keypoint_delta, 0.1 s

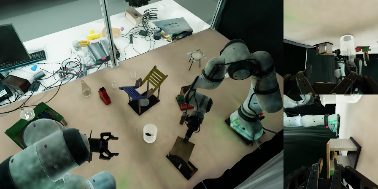R 265 1055 422, -54 0 -84, 0 100 0, 34. L -136 982 370, 93 35 10, -10 0 99, 88. Camera 1154, 0 80 60, 100 0 0

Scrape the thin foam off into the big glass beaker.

R502500502500496500500505500 L500500500500500500500500500
